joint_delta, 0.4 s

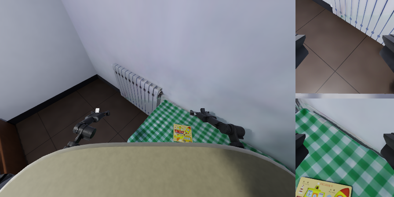R joints -100 77 101 -100 24 44 -12, 603 -411 244, 76 1 -65, 0 -100 0, 78. L joints -81 -90 105 -99 19 44 -21, 606 412 244, 75 1 -66, 0 -100 -2, 78. Torso joints 368. Base. Camera 116 4 1006, 64 1 -77, 0 -100 -2

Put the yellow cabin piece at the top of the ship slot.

L500500500501500500500500 T472 B500500500
